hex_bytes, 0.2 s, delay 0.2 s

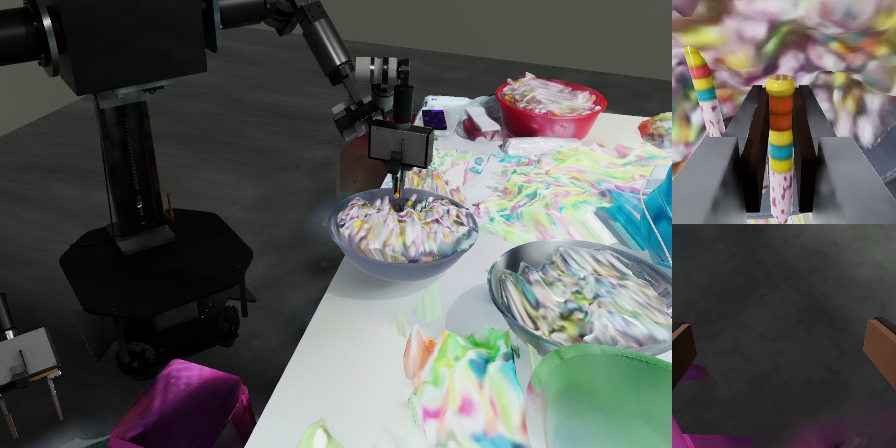R -558 975 890, 41 67 -62, -84 2 -54, 74. L 147 769 1416, 0 100 0, -91 0 41, 9. Base. Camera 917, 0 52 85, 100 0 0

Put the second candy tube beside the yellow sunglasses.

80080080080080080000075974C7E481C835715FFF800800800
